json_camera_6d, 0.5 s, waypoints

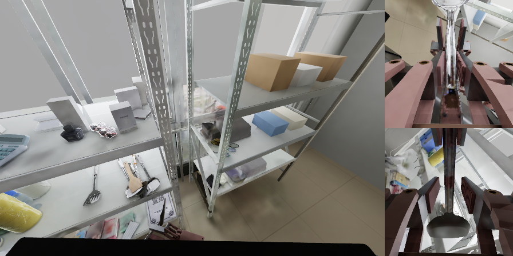R -147 395 490, -96 -15 24, 13 -99 -10, 33. L -168 400 429, 85 7 52, 14 -98 -10, 17. Base. Camera 811, 0 -79 -61
{"right": {"position": [-0.147, 0.395, 0.490], "rotation": [-0.250, 0.063, -0.966, 0.126, -0.987, -0.097], "gripper": 0.033}, "left": {"position": [-0.168, 0.400, 0.429], "rotation": [-0.508, -0.159, 0.847, 0.140, -0.985, -0.102], "gripper": 0.017}, "base": [0.000, 0.000, 0.000]}

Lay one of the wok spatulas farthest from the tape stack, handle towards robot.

{"right": {"position": [-0.141, 0.388, 0.486], "rotation": [-0.254, 0.063, -0.965, 0.130, -0.987, -0.099], "gripper": 0.038}, "left": {"position": [-0.173, 0.390, 0.428], "rotation": [-0.510, -0.165, 0.844, 0.135, -0.985, -0.110], "gripper": 0.000}, "base": [0.000, 0.000, 0.000]}
